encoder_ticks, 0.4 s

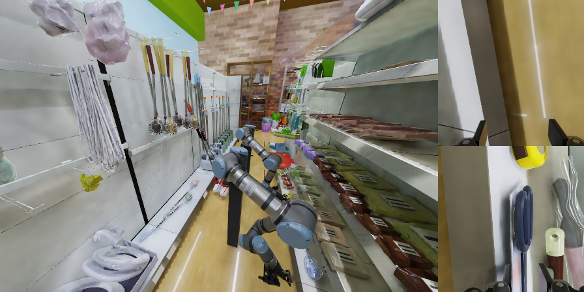R joints 64 -212 -70 63 115 -105, -467 -108 33, -82 -7 -57, -58 3 82, 30. L joints -296 -198 -103 62 103 77, -348 612 76, -55 2 -84, 83 -16 -54, 66. Camera -112 1117 1093, 29 -89 -37, -95 -31 0
2772,-360,1247,2761,3360,856,30,-1318,-205,876,2752,3218,2923,66

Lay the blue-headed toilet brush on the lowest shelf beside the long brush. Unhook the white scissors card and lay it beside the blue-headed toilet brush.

2672,-303,1114,2801,3432,777,62,-1318,-205,876,2752,3218,2923,66
